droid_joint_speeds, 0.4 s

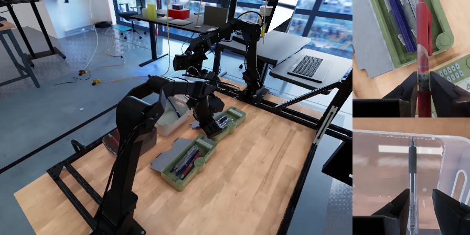R joints -32 106 81 -62 4 -126, 205 -169 102, 8 0 -100, -5 100 0, 21. L joints 4 115 90 -43 3 31, 20 -10 102, -2 -37 -93, -88 45 -16, 10. Camera -258 517 629, 49 -59 -64, -77 -63 0

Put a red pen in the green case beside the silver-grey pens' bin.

[-0.05, -0.02, -0.08, 0.06, 0.00, -0.04, 0.74, -0.03, 0.34, 0.41, 0.06, 0.03, -0.43, 1.00]
